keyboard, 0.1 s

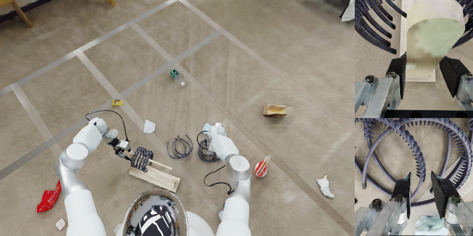R 249 1474 526, -1 100 9, -97 -3 24, 23. L -248 1347 407, 55 76 -35, -37 -16 -92, 38. Camera 1510, 2 89 45, 100 -2 0

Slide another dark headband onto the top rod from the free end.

R> x3 L> x38
